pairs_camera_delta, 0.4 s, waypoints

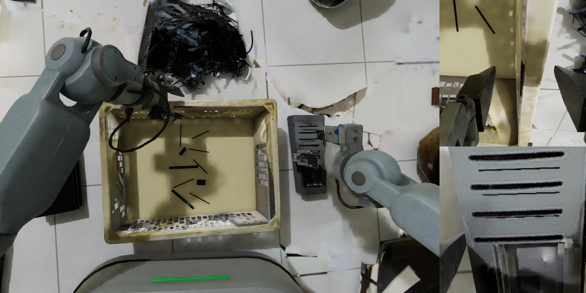R 250 17 888, -12 -12 99, 99 -5 12, 93. L -90 -95 746, 39 6 92, -5 -100 9, 48. Camera 886, 11 -3 -99

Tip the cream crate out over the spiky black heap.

R: position x=+10 y=+2 z=-80 rotation rx=-0.7 ry=+0.0 rz=-0.4 grip=+1 | L: position x=+15 y=+6 z=+36 rotation rx=-0.8 ry=+0.6 rz=-0.1 grip=-43
